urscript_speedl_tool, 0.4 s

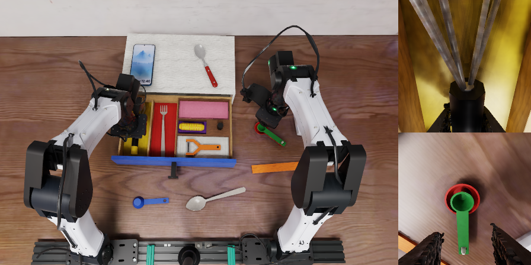R 216 770 311, 0 100 1, 61 0 80, 39. L -201 830 280, 2 100 0, 100 -2 -2, 20. Camera 866, 1 95 32, 100 -1 0

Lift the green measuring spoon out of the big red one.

speedl(in_tool([0.000, 0.000, 0.000, 0.00, 0.00, 0.00]), a=5) # right
rq_move(147) # right
speedl(in_tool([0.000, 0.000, -0.001, 0.00, 0.00, 0.00]), a=5) # left
rq_move(255) # left
